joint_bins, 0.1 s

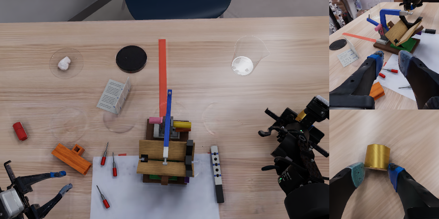R joints 29 21 -30 30 61 -28 -2, 367 -343 16, 52 -47 -71, -67 -75 0, 30. L joints -6 -59 58 57 -12 -22 -73, 221 190 152, 48 -87 -11, -88 -46 -14, 19. Camera 125 2 814, 33 -1 -94, -3 -100 0

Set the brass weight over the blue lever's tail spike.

124 129 129 135 128 125 128 47 128 128 128 128 128 128 128 52
